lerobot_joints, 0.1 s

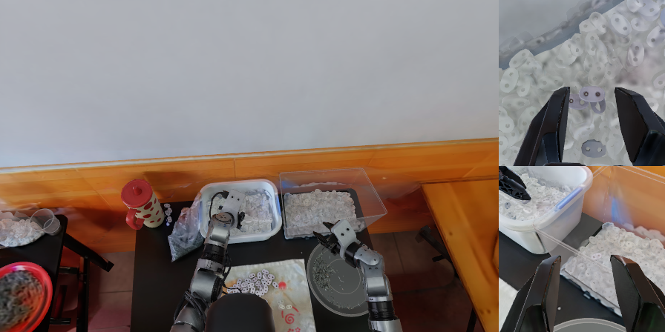R joints -19 -57 -10 -4 39 31 46, 332 -221 176, 69 56 -46, 62 -78 -1, 36. L joints -77 -1 8 55 16 53 -18, 433 23 68, 55 -28 -79, -45 -89 1, 35. Camera 36 2 1076, 49 -2 -87, -3 -100 1
{"right_j1.pos": -19.0, "right_j2.pos": -56.9, "right_j3.pos": -9.6, "right_j4.pos": -3.8, "right_j5.pos": 39.3, "right_j6.pos": 31.2, "right_j7.pos": 45.9, "right_grip.pos": 43, "left_j1.pos": -76.5, "left_j2.pos": -1.3, "left_j3.pos": 8.1, "left_j4.pos": 55.3, "left_j5.pos": 16.2, "left_j6.pos": 53.3, "left_j7.pos": -18.4, "left_grip.pos": 43}

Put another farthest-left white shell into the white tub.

{"right_j1.pos": -19.0, "right_j2.pos": -56.9, "right_j3.pos": -9.6, "right_j4.pos": -3.8, "right_j5.pos": 39.3, "right_j6.pos": 31.2, "right_j7.pos": 45.9, "right_grip.pos": 44, "left_j1.pos": -77.3, "left_j2.pos": -1.3, "left_j3.pos": 7.9, "left_j4.pos": 54.2, "left_j5.pos": 16.3, "left_j6.pos": 53.8, "left_j7.pos": -18.8, "left_grip.pos": 44}
